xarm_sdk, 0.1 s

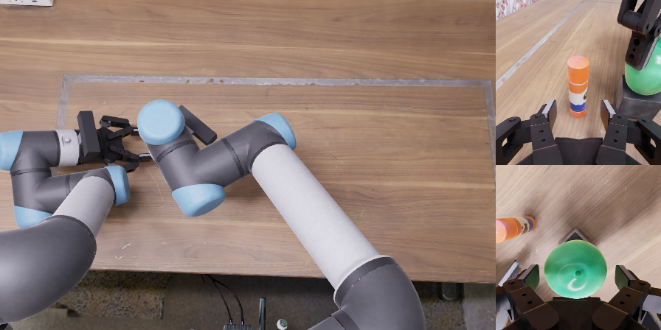R 492 195 116, -1 0 -100, -64 -77 0, 85. L 569 284 74, 24 -83 -50, -96 -28 0, 50. Camera 158 49 1246, 30 0 -95, 2 -100 0
right.set_servo_cartesian([492.5, 195.2, 115.6, 179.7, 0.2, -39.9])
right.set_gripper_position(846)
left.set_servo_cartesian([568.9, 283.5, 73.6, 179.6, -60.0, -73.3])
left.set_gripper_position(500)

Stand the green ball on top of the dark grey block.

right.set_servo_cartesian([494.0, 195.8, 132.4, 179.9, 0.1, -39.9])
left.set_servo_cartesian([568.8, 283.5, 73.7, 179.8, -59.9, -73.5])
left.set_gripper_position(502)
